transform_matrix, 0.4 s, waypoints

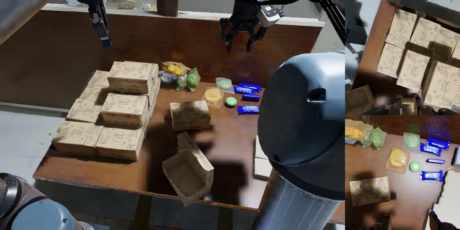R 562 -113 349, -2 -1 -100, 15 -99 0, 57. L 435 261 423, 2 -6 -100, 94 33 0, 20. Camera -117 -10 764, 66 11 -74, 15 -99 -1
right matrix: 0.988 0.151 -0.020 0.562 0.151 -0.988 -0.008 -0.113 -0.021 0.004 -1.000 0.349; gripper: 0.057
left matrix: -0.333 0.943 0.024 0.435 0.940 0.334 -0.065 0.261 -0.069 0.001 -0.998 0.423; gripper: 0.020

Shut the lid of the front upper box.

right matrix: 0.990 0.139 -0.004 0.566 0.139 -0.990 -0.002 -0.130 -0.004 0.001 -1.000 0.370
left matrix: -0.333 0.943 0.024 0.435 0.940 0.334 -0.064 0.261 -0.068 0.002 -0.998 0.423
